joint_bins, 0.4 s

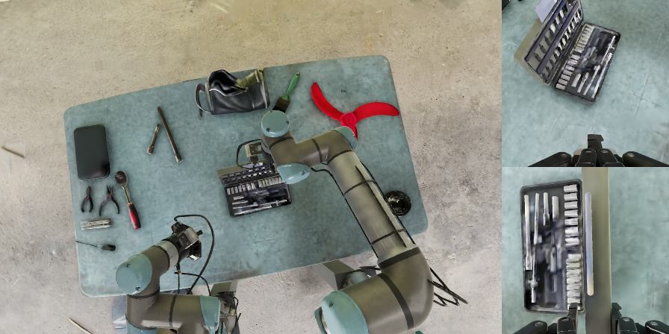R joints 101 -67 88 -98 -88 100, 533 -26 146, -21 0 -98, 98 2 -21, 34. L joints 77 -120 130 -113 -107 -131, 336 257 250, 16 -34 -93, -90 -43 0, 0. Camera 390 76 1233, 13 -2 -99, -17 -99 0

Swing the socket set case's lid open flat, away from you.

127 139 113 145 130 126 99 128 128 128 128 128 128 0
